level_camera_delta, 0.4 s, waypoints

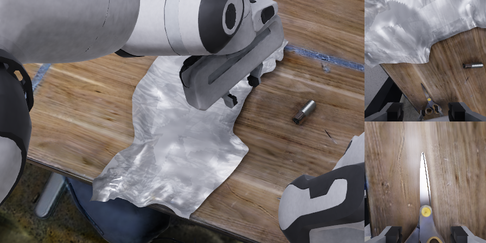R 282 828 260, 0 100 0, 46 0 89, 50. L 103 667 420, 29 91 -29, 72 -1 69, 45. Camera 889, 0 88 47, 100 0 0

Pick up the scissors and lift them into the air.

R500507501500499500501 L508505499498498499499
